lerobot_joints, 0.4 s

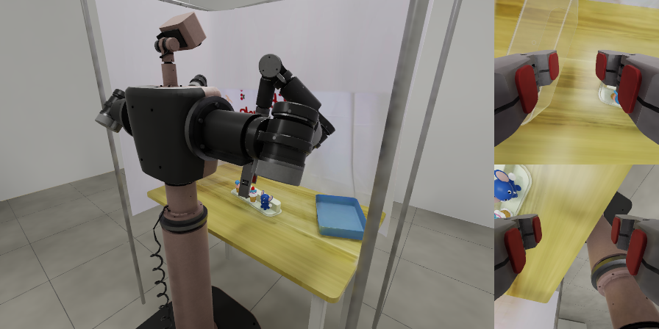R joints -24 106 -148 117 83 -124 8, 201 -124 191, -9 14 -99, -91 -41 2, 105. L joints -139 -106 137 -109 -13 137 -63, 481 249 170, 39 -1 -92, 5 -100 3, 58. Camera -414 -637 572, 72 61 -34, 64 -76 0
{"right_j1.pos": -23.8, "right_j2.pos": 106.0, "right_j3.pos": -147.7, "right_j4.pos": 117.1, "right_j5.pos": 83.1, "right_j6.pos": -124.3, "right_j7.pos": 7.7, "right_grip.pos": 99, "left_j1.pos": -138.5, "left_j2.pos": -106.1, "left_j3.pos": 136.9, "left_j4.pos": -109.5, "left_j5.pos": -12.8, "left_j6.pos": 137.0, "left_j7.pos": -63.2, "left_grip.pos": 55}

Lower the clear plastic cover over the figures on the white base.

{"right_j1.pos": -23.8, "right_j2.pos": 106.0, "right_j3.pos": -147.6, "right_j4.pos": 117.1, "right_j5.pos": 83.1, "right_j6.pos": -124.3, "right_j7.pos": 7.7, "right_grip.pos": 100, "left_j1.pos": -140.0, "left_j2.pos": -104.9, "left_j3.pos": 135.6, "left_j4.pos": -111.9, "left_j5.pos": -7.7, "left_j6.pos": 140.7, "left_j7.pos": -43.9, "left_grip.pos": 55}
